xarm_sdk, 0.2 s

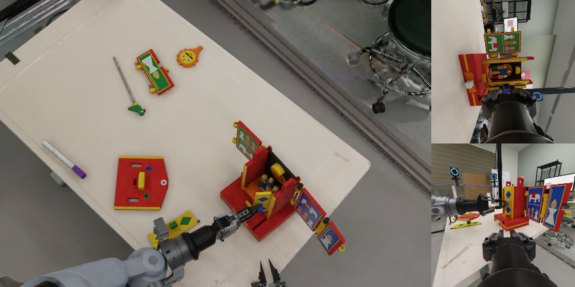R 381 119 43, 51 83 -21, 85 -52 -1, 20. L 443 220 117, 98 -22 0, -1 -1 100, 17. Camera 106 -6 1335, 28 31 -91, 74 -67 0
right.set_servo_cartesian([381.2, 119.2, 43.1, -178.3, -77.9, 56.9])
right.set_gripper_position(189)
left.set_servo_cartesian([442.7, 219.8, 116.8, 89.8, -0.4, 77.4])
left.set_gripper_position(164)

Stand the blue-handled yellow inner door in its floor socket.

right.set_servo_cartesian([381.2, 119.2, 43.1, -178.1, -77.9, 56.7])
right.set_gripper_position(178)
left.set_servo_cartesian([440.7, 219.7, 114.1, 90.1, -0.5, 77.4])
left.set_gripper_position(25)
